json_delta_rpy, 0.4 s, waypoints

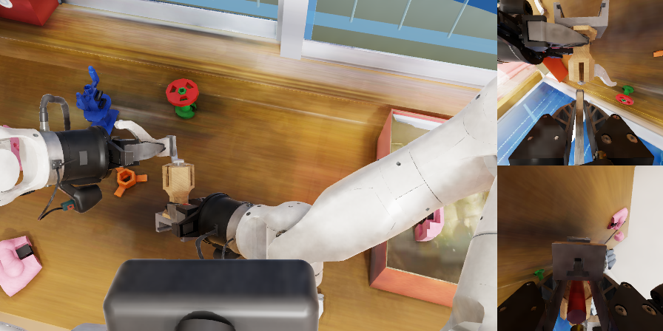R 326 102 141, 46 72 -52, -49 69 53, 30. L 384 135 230, 45 -71 -54, 45 70 -55, 10. Camera 0 -25 854, 49 2 -87, 2 -100 -1

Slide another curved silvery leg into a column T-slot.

{"right": {"position": {"x": -0.1, "y": 0.2, "z": 0.2}, "rotation": {"roll": 0.0, "pitch": -0.1, "yaw": 0.1}, "grip": 0.00}, "left": {"position": {"x": -7.3, "y": 2.3, "z": -8.3}, "rotation": {"roll": 0.7, "pitch": 0.9, "yaw": -0.1}, "grip": 0.00}}
